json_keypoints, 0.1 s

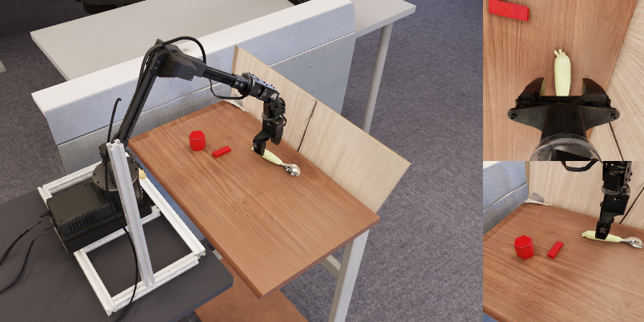R 379 -42 39, 1 1 -100, 98 22 1, 51. Camera -177 -763 798, 41 62 -67, 83 -56 -1
{"arm": {"points": [378.2, -43.9, 158.7, 344.5, -50.1, 38.3, 413.9, -34.5, 39.1]}}

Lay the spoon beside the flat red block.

{"arm": {"points": [378.3, -45.3, 143.0, 344.3, -51.6, 22.6, 414.4, -35.9, 23.4]}}
